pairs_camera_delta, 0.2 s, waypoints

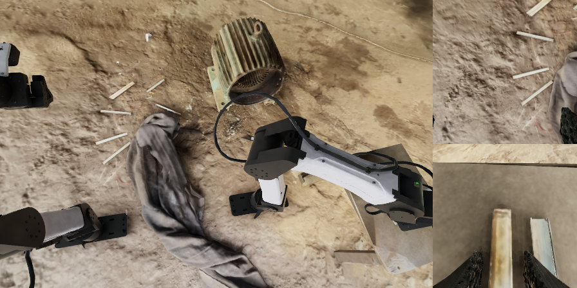R 491 152 576, 66 12 74, 27 88 -38, 34. L -434 -104 509, -17 -4 98, 98 -11 17, 94. Camera 778, 10 -42 -90

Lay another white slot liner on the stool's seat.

R: position x=-2 y=-4 z=+0 rotation rx=+0.7 ry=-0.1 rz=-0.5 grip=+1 | L: position x=+0 y=+0 z=+0
